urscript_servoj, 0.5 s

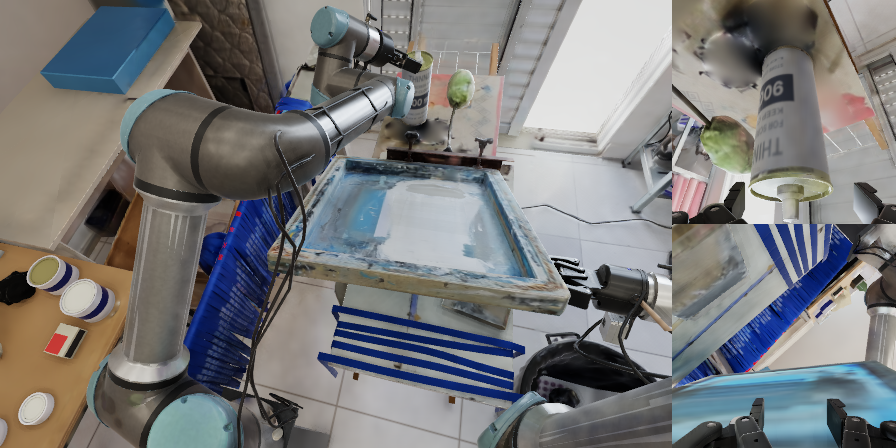R joints 47 -82 130 -60 -36 228, 375 -154 176, 13 99 -12, -77 17 62, 55. L joints 77 -41 66 -162 -107 15, 922 124 190, 63 -44 -64, 58 82 0, 87. Camera 58 16 775, 49 24 -84, 25 -96 -13
servoj([0.8168, -1.4311, 2.2648, -1.0404, -0.6345, 3.9860]) # right
rq_move(95) # right
servoj([1.3429, -0.7106, 1.1451, -2.8352, -1.8655, 0.2612]) # left
rq_move(0) # left

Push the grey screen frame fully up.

rq_move(93) # right
servoj([1.3243, -0.6451, 1.0779, -2.8359, -1.8514, 0.2471]) # left
